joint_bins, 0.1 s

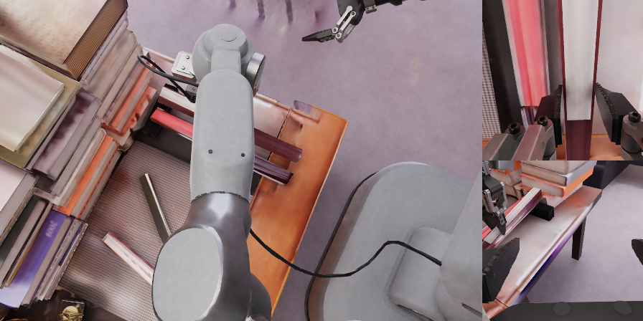R joints -92 52 36 94 26 6 -35, 416 -278 190, 76 52 -40, 57 -82 1, 100. L joints 4 -85 63 -60 -144 21 -67, 453 -56 67, -3 0 -100, 11 -99 0, 28. Camera 289 194 965, 11 -20 -97, -88 -48 0

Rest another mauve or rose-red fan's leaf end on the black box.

128 128 128 128 128 128 128 255 129 127 129 131 129 129 130 0
